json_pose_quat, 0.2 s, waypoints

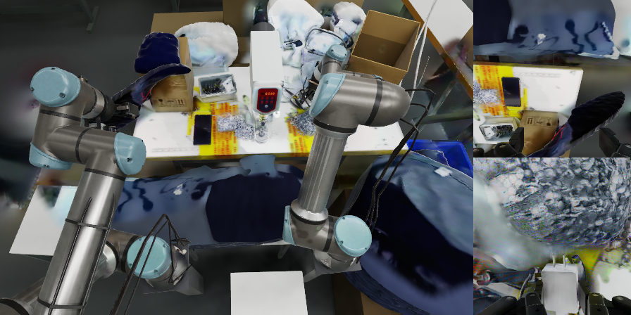R 693 -352 27, 9 19 -98, -37 92 15, 43. L 372 359 423, 45 0 -89, 1 100 0, 88. Camera -178 48 1096, 48 -3 -87, -10 -100 -2
{"right": {"position": [0.693, -0.352, 0.027], "rotation": [0.064, -0.183, 0.977, 0.087], "gripper": 0.043}, "left": {"position": [0.372, 0.359, 0.423], "rotation": [0.233, 0.007, 0.973, -0.001], "gripper": 0.088}}

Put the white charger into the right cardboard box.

{"right": {"position": [0.693, -0.352, 0.037], "rotation": [0.063, -0.183, 0.977, 0.088], "gripper": 0.003}}
